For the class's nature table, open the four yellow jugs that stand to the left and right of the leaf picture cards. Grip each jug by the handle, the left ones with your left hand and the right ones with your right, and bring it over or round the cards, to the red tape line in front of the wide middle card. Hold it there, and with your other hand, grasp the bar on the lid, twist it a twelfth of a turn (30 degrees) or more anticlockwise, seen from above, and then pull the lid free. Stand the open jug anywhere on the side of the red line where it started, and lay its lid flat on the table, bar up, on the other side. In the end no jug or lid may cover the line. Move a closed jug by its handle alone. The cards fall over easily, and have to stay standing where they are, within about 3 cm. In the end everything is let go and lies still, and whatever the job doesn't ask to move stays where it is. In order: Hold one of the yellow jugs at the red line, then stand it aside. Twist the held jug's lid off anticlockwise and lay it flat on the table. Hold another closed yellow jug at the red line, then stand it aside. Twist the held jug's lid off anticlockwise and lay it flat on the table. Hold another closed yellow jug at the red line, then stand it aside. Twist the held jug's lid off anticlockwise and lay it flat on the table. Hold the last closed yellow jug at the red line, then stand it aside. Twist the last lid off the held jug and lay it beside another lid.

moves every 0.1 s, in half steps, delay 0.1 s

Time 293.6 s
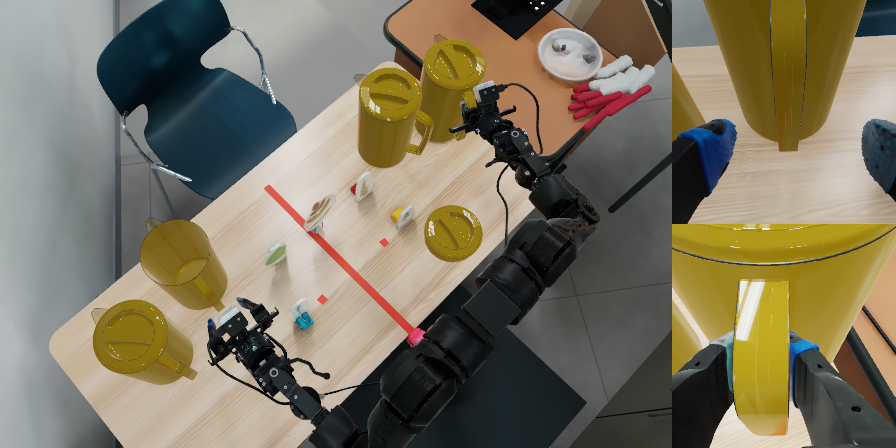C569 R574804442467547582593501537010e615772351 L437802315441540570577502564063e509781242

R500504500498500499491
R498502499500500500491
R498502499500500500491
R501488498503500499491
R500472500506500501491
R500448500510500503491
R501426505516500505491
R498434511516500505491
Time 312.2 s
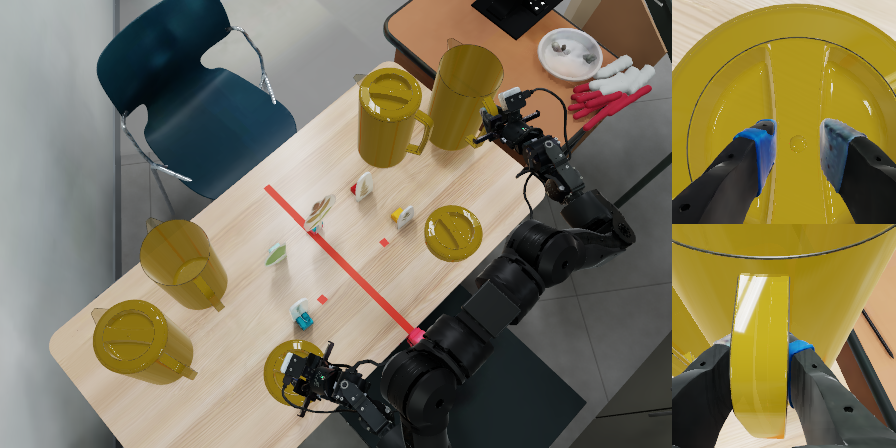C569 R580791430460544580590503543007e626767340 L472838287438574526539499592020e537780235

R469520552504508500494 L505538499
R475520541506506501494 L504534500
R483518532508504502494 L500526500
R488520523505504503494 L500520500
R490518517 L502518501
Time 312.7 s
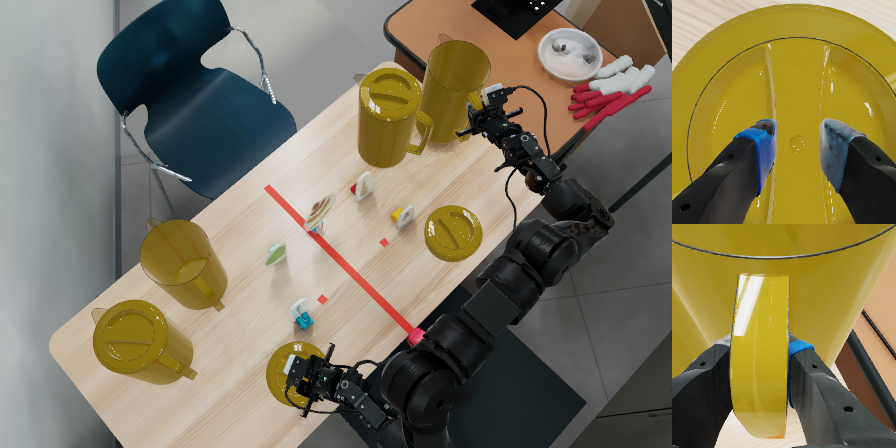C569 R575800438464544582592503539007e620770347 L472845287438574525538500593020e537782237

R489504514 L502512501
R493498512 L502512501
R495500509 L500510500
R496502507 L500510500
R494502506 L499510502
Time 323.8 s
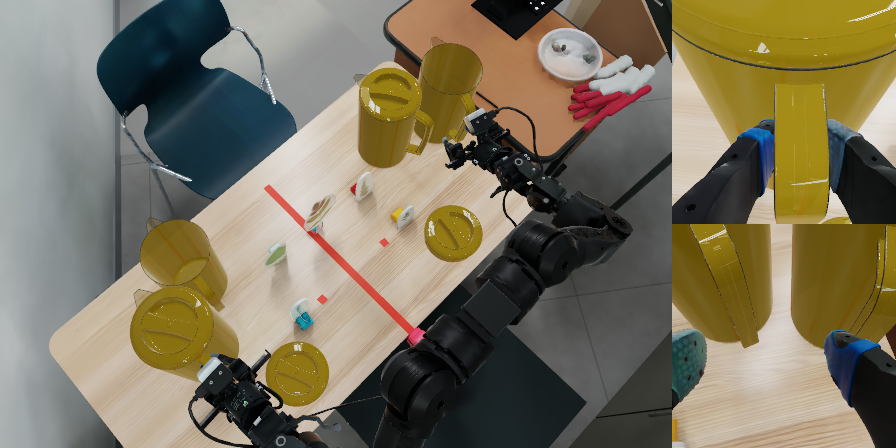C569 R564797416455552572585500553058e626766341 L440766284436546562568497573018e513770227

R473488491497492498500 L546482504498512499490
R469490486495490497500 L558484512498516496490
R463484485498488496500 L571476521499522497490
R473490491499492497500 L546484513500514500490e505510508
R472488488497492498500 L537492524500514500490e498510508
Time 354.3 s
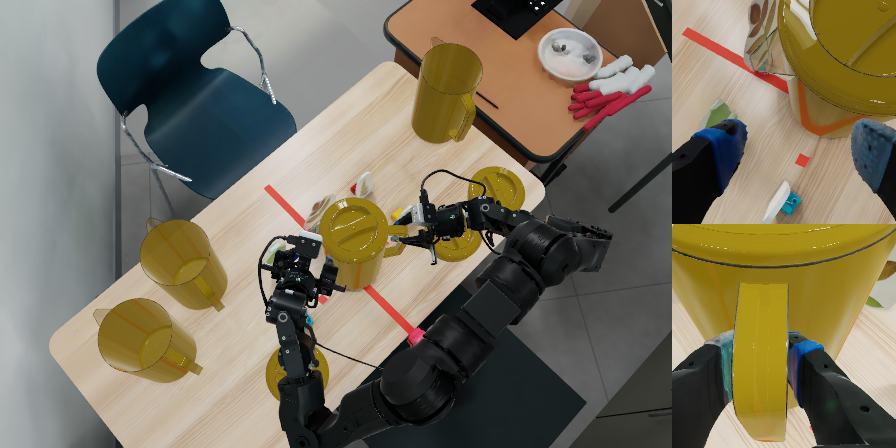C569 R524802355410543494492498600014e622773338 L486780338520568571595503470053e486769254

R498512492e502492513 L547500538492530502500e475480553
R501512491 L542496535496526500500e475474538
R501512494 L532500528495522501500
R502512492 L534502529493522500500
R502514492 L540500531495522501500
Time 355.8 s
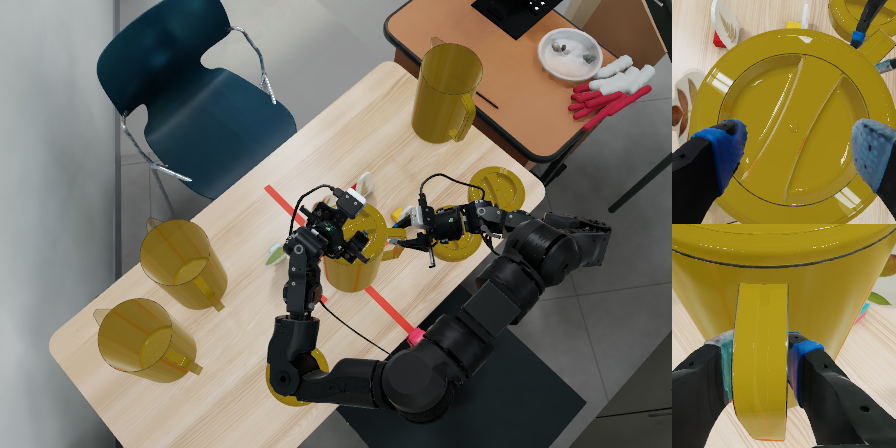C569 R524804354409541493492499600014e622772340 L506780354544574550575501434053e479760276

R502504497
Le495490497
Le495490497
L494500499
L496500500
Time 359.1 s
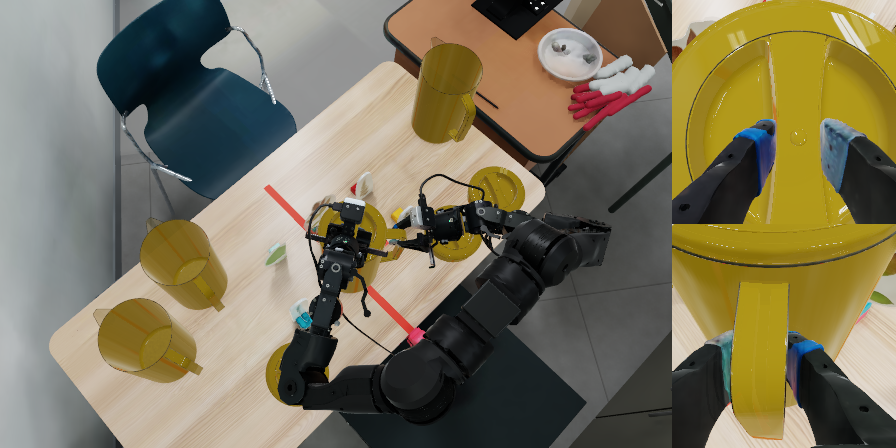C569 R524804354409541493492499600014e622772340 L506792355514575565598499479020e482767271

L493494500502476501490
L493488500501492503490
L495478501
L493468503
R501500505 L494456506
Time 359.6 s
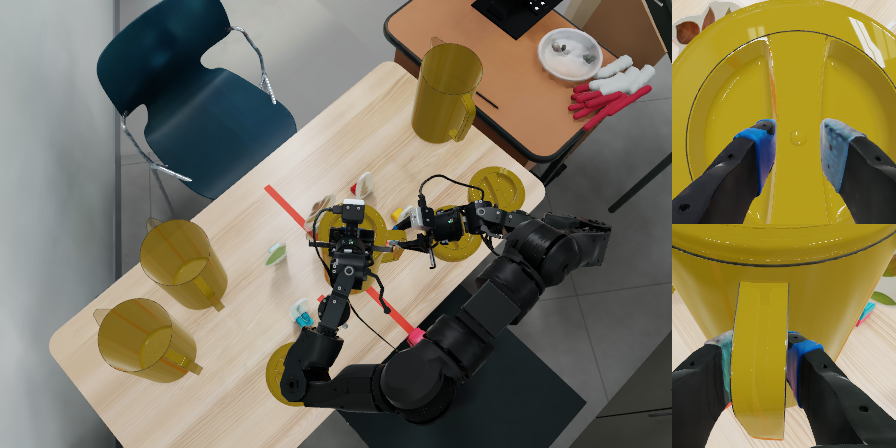C569 R524803352409541491490500600014e622772340 L505792354506577563600499493020e483768273

R500502507 L494448510508498502490
R502506508 L496442511510500503490
R502506508 L495440513510500503490
R499496502499500502493 L500464507
R499496502499500502493 L507480504
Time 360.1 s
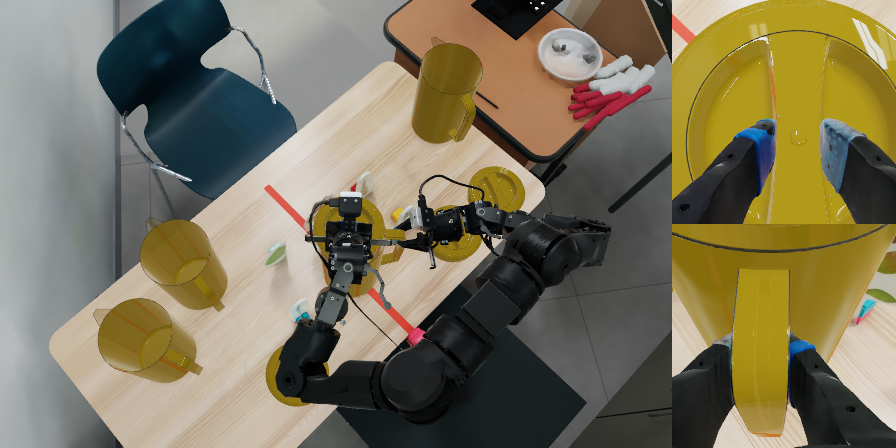C569 R524804353410542492491500600008e622772340 L503782355502575566600501495020e481765275

R499496502499500502493 L511494502
L511494502
L511494502
L511494502
L508494502
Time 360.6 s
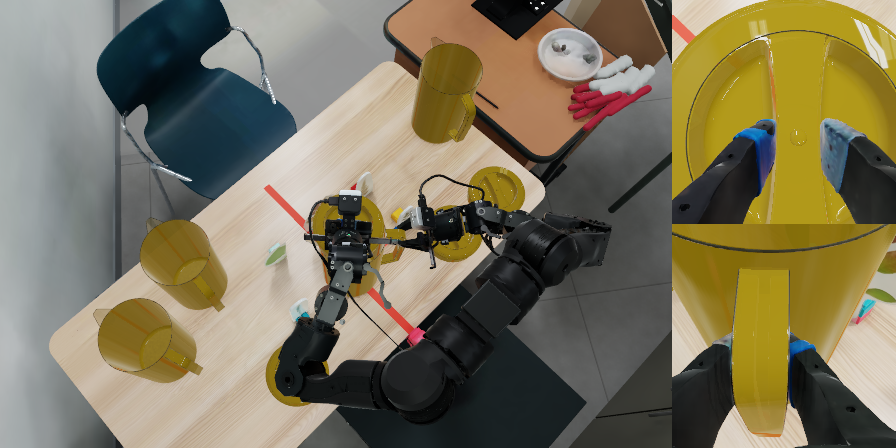C569 R524804353410542492491500600008e622772340 L503782355503575566600501495020e481765275

L506496501
L503498502
hold
hold
hold
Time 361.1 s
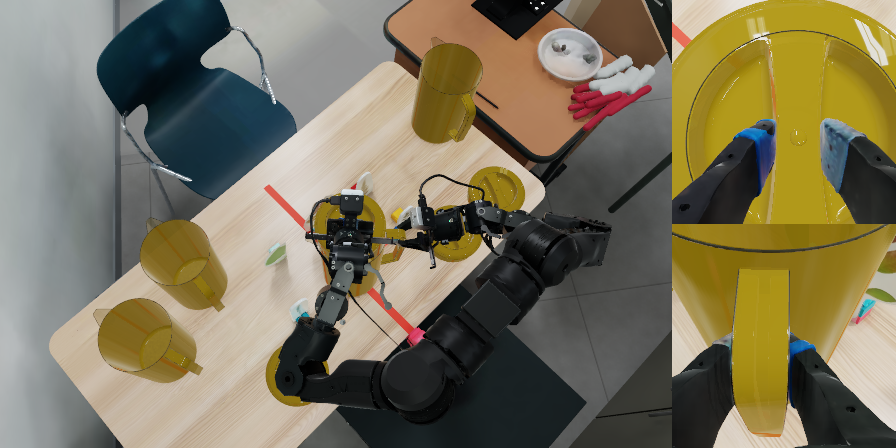C569 R524804353410542492491500600008e622772340 L504781355504575566600500494020e481764274

hold
L476500481503490499490
L454498461503478499490
L454504461500478500490
L458502461500480500490
L451502457503476499490
L439502450502472501490
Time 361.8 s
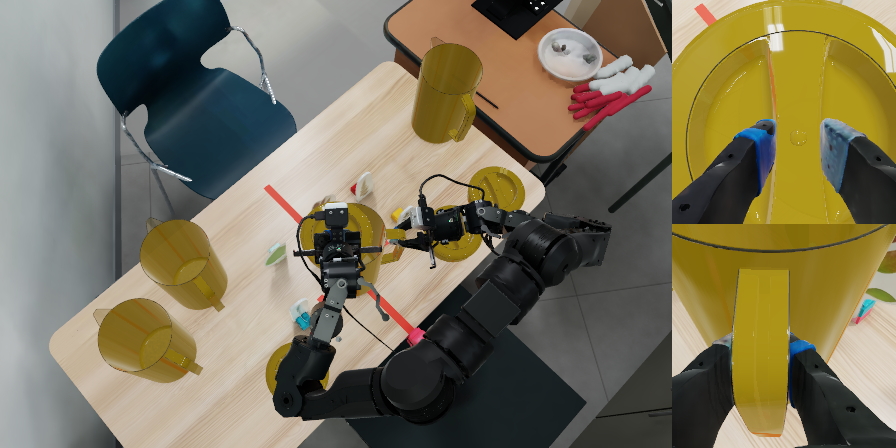C569 R524804353410542492491500600008e622772340 L493780346492573568599500511020e480763264

L441504451502472501490e502480438
L441504451500468500490
L459504464500478500490
R500496500 L461506468500478500490
R500494500 L449510460498470499490
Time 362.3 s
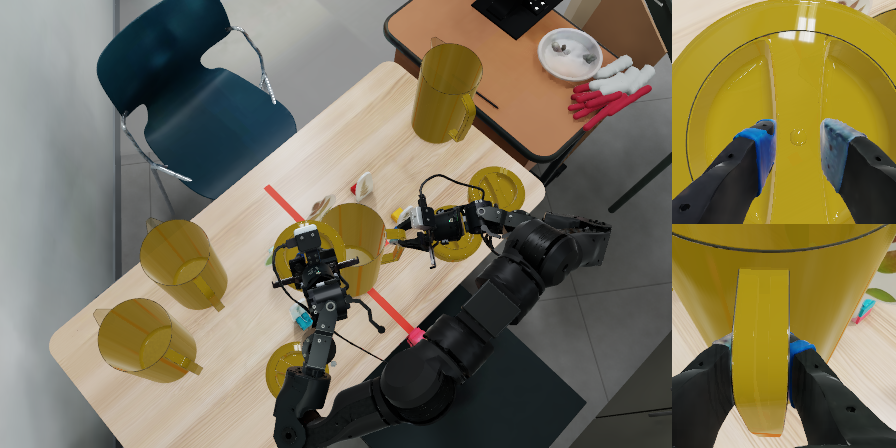C569 R524804354410542492491500600008e622771341 L481780337478571567595499532020e481760252

R500494500 L453510462497472501490
R501466503e508482514 L453518465496474500490
R501436505503502502493e514470520 L448528462496470500490e516510477
R500436504504500505493 L451528466496472500490e516514481
R504436512504502505494 L458536465495476497490
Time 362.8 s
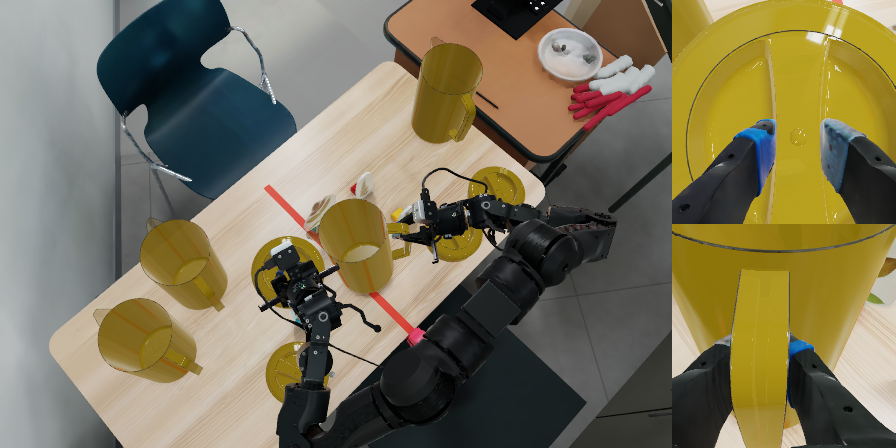C569 R525797355410544494493499600006e624767343 L470784329463572558584500554020e484759246

R512434523501506505494 L457542463497476498490
R514426532506508506494 L450548454494472499490
R508448519504506505494 L467536466494480499490
R514454523502508504494 L468536464496482500490e520516482
R523450535501512503494 L464544455498480499490e527518474
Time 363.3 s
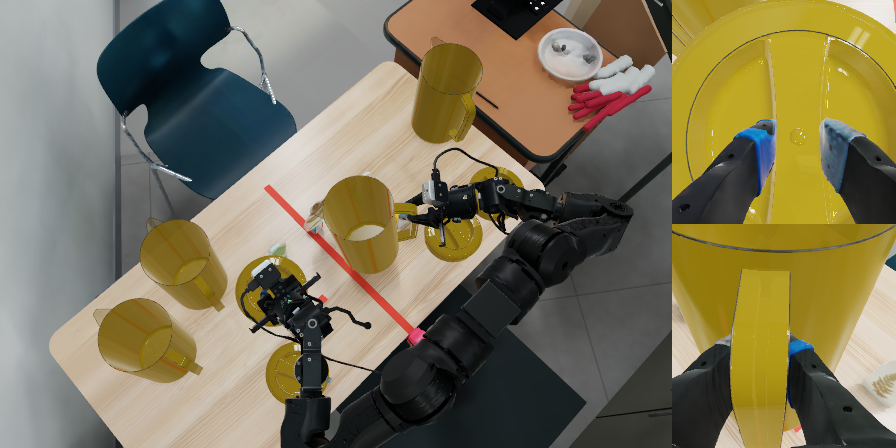C569 R529784362409542500499499600006e628761345 L461792322454573550574500568020e487761241

R527442544503514502494 L462556447498478496490
R518456529503508502494 L475542460497484498490
R519462530502510504494 L474536454496486500490
R527462541501514503494 L474540445497484501490
R532454556501520503494 L471550431493482500490e534506471
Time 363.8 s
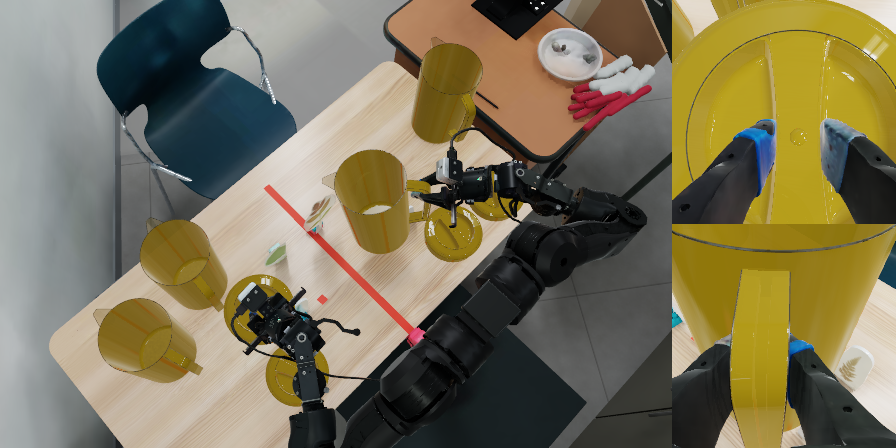C569 R535774372410542511511498599006e630758342 L454801312448573544563499577020e492762236

R522466541502514504494 L481538449494488499490e529516482
R520476545502516504494 L485534451497488498490
R523478556501518503494 L481536442498488499490
R528474570501524503494 L481544430497486498490
R519476553502518504494 L486532445496490500490
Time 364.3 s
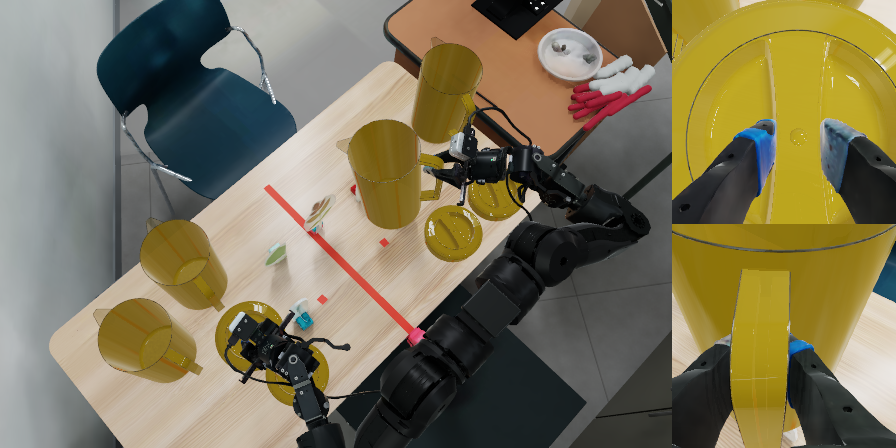C569 R541769383412542522523498597006e631758341 L450809301444574539556499583020e498763231

R516482551502516504494 L488530446496490500490e531508483
R520486561502518504494 L486534441497490501490e538510483
R527488576502524504494 L486544426497486498490
R517488557502518504494 L491532445496492500490
R510498553504518505494 L492528451497494501490
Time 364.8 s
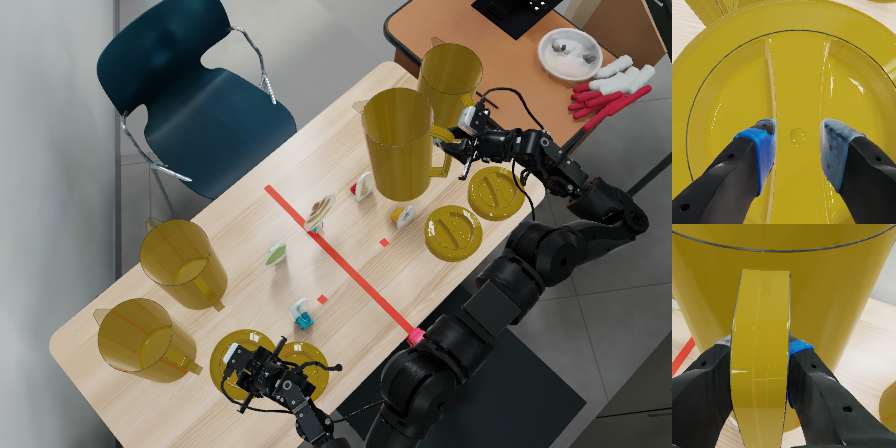C569 R547767399418542538542498591006e630758343 L446817286441574532548500588020e506763226

R508510561505520503494 L493532449498494499490
R514516574503524502494 L491540437497490498490
R510508553503518502494e488506516 L494528455497492498490
R496520542502514504494e487508518 L495528457498494499490
R486534543502514504494 L493532454500496500490
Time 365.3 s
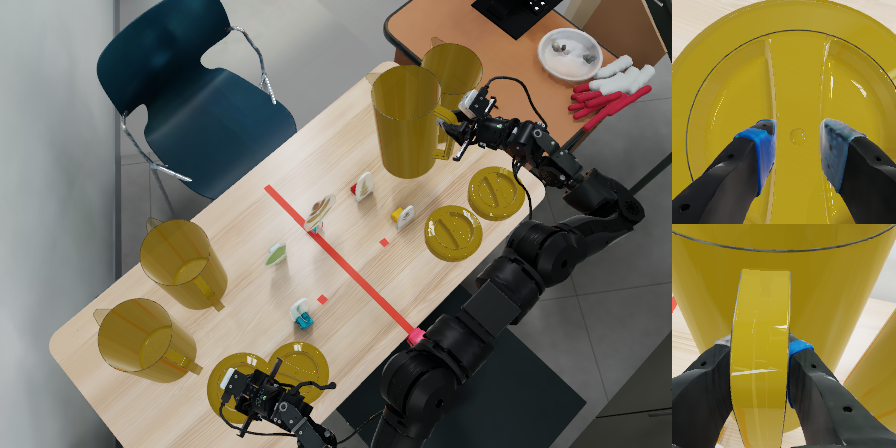C569 R549772411424542550554497584006e628757347 L444823277440574530544500590020e510763224

R489550549502518501494 L495544439497492498490
R492530537503512502494 L497532454497494498490
R485530529503508502494 L498534461497494498490
R476538532505508503494 L496542460
R476550537504512500494 L498552452498494499490
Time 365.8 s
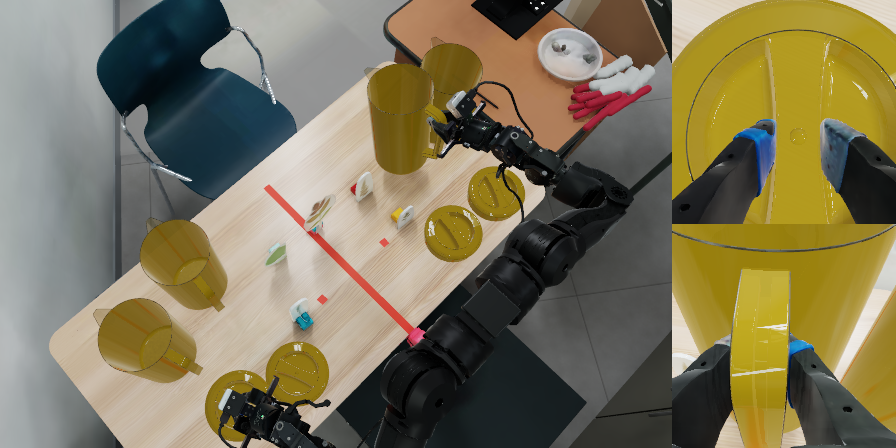C569 R546786419430542558563499578006e624758353 L443832267439574528540499591020e512765224

R483532529503510502494 L498538464
R482530519504506505494 L499538474
R481532517507502504494 L497540482
R482540515 L500542481497498498490
R486532512502502504494 L501534482
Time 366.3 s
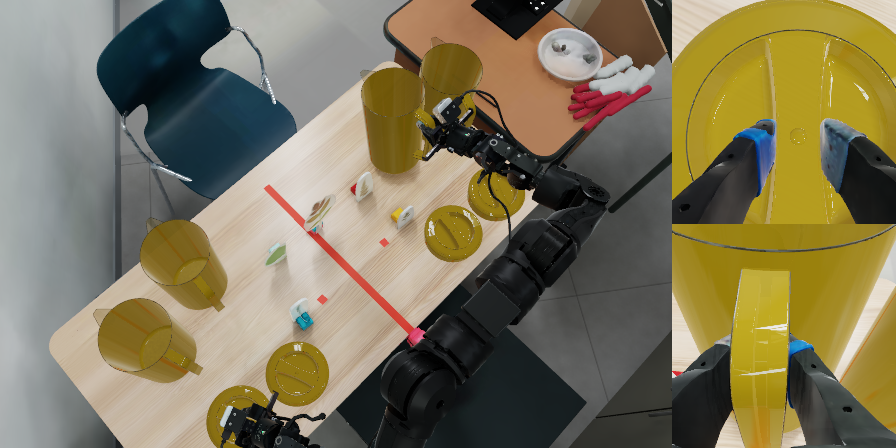C569 R544797424434542562568497574006e618765355 L442840261438574526539499592020e513769226

R487514511 L498522487
R491512507 L498520492
R495518501 L500518496
R496520500 L502518497
R497522498 L500516496
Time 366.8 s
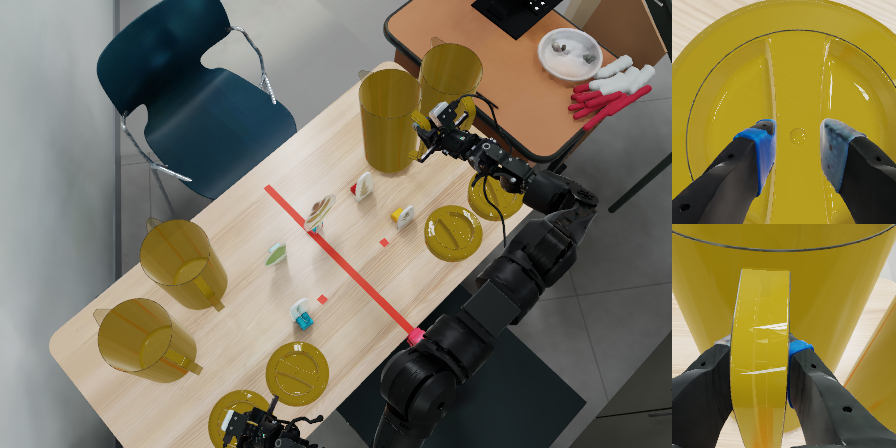C569 R542801426433538564569498573006e614769355 L442846260438574526538500593020e512772229

R498524496 L500514496
R499526495 L500514496
R499528495 L502514497
R500524496 L502510497
R501522494496500495540 L505508496498500499524
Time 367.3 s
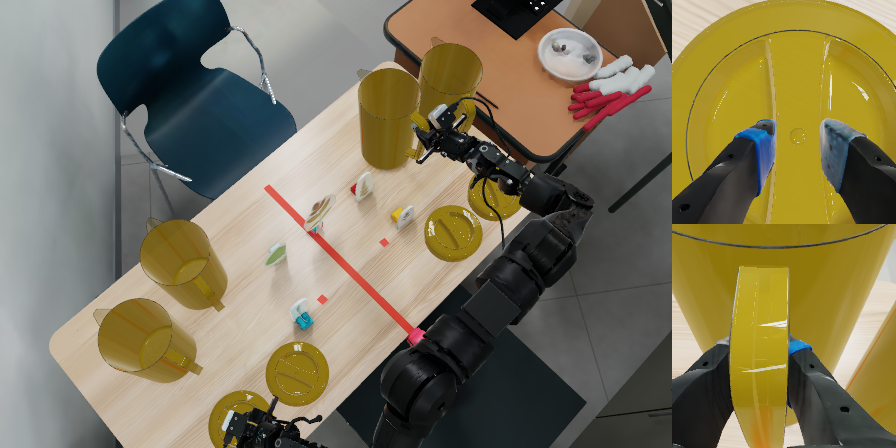C569 R542803426433536565569498573005e613770355 L441848260438574525538500593020e512774231

R501520491495500492540 L505508496498500499525
R498514492498500496540 L506508494498500499520
R498508496499500497530 L503504495
R497508493499498497516 L505504496
R499506497498498499506 L505504496
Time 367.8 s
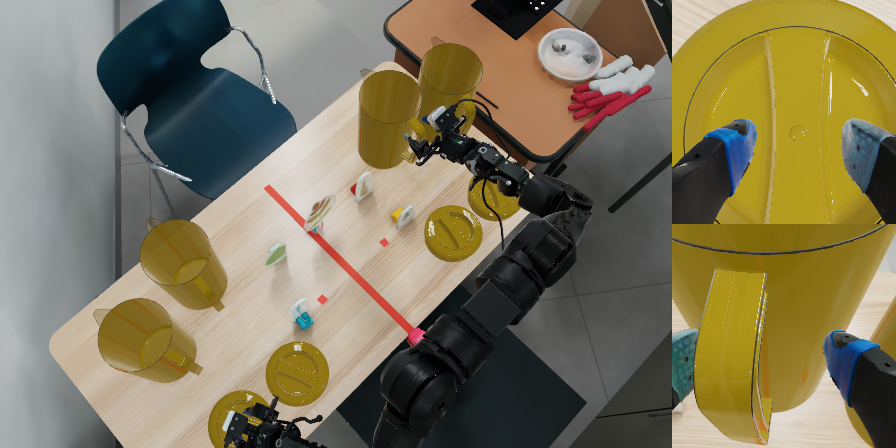C569 R542805426434539564569497573063e613771355 L442848260437573526538500593043e512774231

hold
hold
hold
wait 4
R520492479 L500482500
R539486463 L500468500
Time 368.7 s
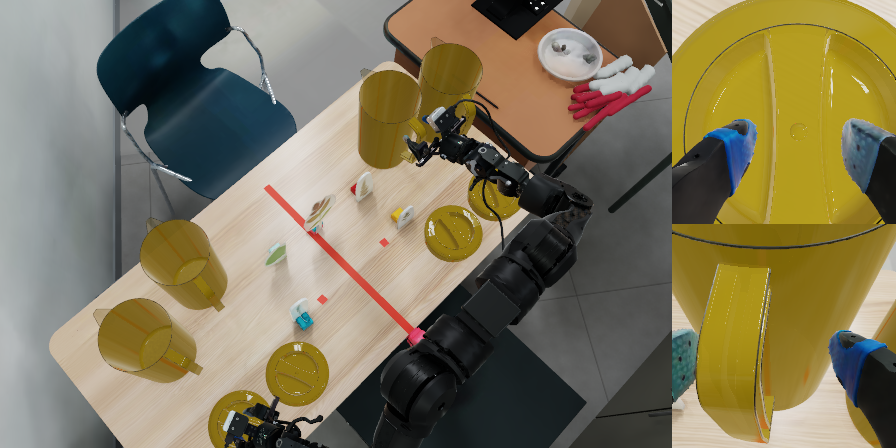C569 R542806425434540563568498573063e614770354 L442849259437574525538500593043e512774231

R540488464 L496464502
R531488472 L491466507
R527490474 L495472504
R525490478 L495472504
R520492482 L493476503
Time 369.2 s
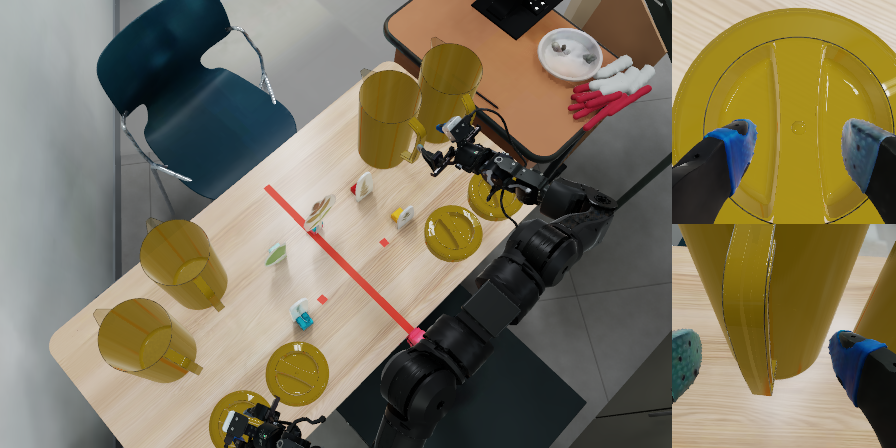C569 R550803418434540563568498573063e622764350 L443843259438574525538501593043e513770227

R515492486 L494480506
R513492489 L494482506
R512492488 L495484504
R511492490 L493484503
R511494490 L493484503
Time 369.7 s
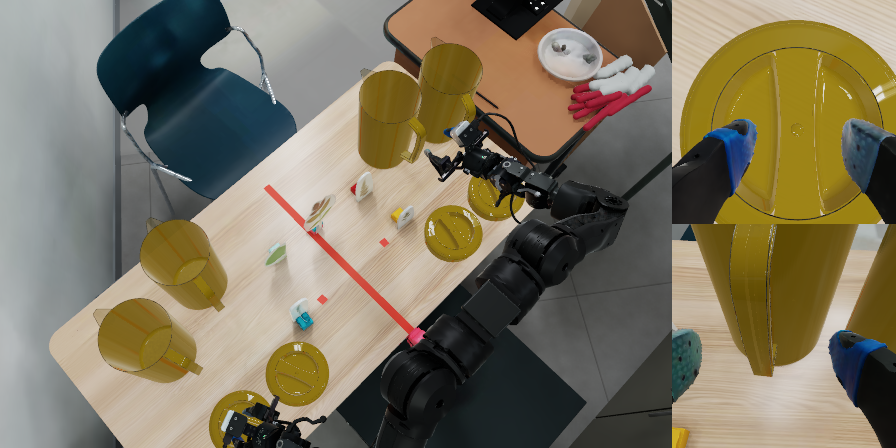C569 R553802414434540563568498573063e626761348 L443840259438574525538501593043e513768226

R510494492 L494484506
R505496496 L494488506
R501496498 L495492504
R500496500 L495494504
R500496500 L495494504
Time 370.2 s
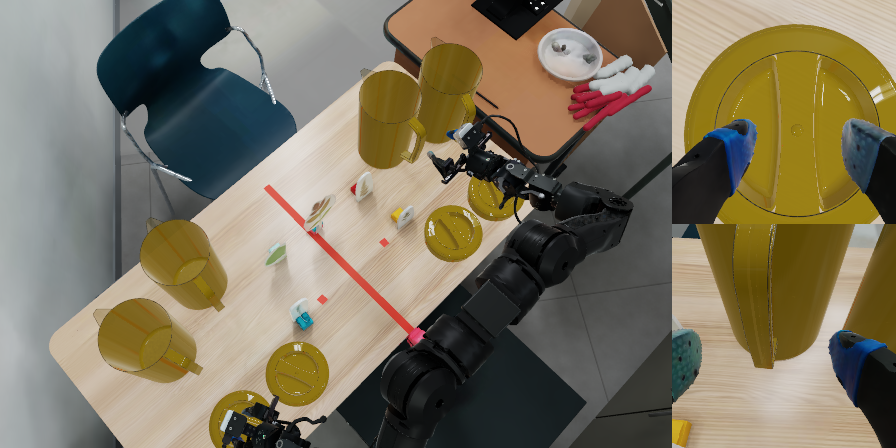C569 R555802413434540563568498573063e627760347 L443838259438574525538501593043e513767225

R502496501 L495494504
R502496501 L495494504
L496496502
hold
hold
hold
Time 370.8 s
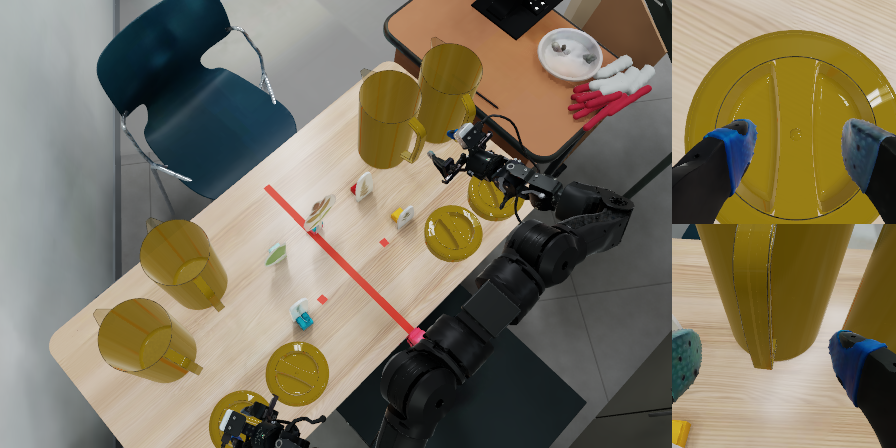C569 R555802413434540563568497573063e627759347 L442838259438574525538501592043e513767225

hold
hold
hold
hold
hold
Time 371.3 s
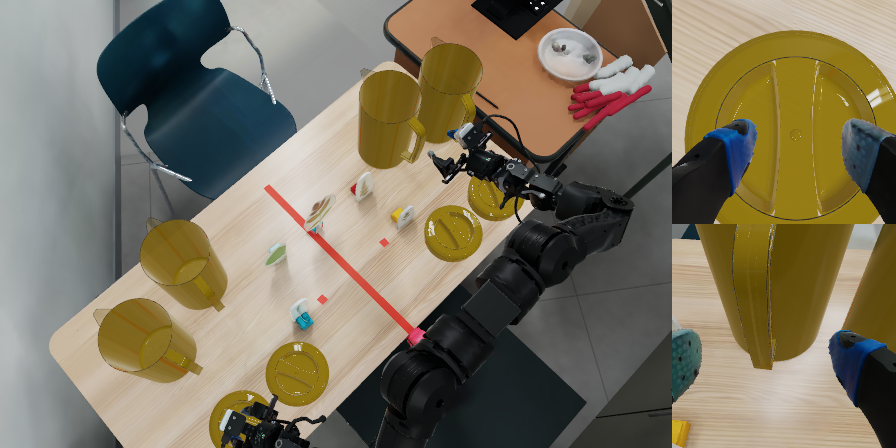C569 R555801413434540563568497573063e627759347 L442838259438574525538500592043e513767225

hold
hold
hold
hold
hold
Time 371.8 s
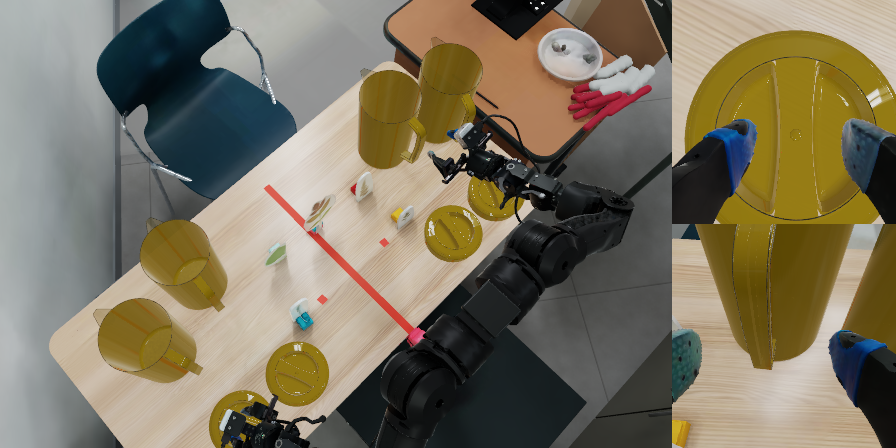C569 R555801413434540563568497573063e627759347 L442838259438574525538500592043e513767225

done
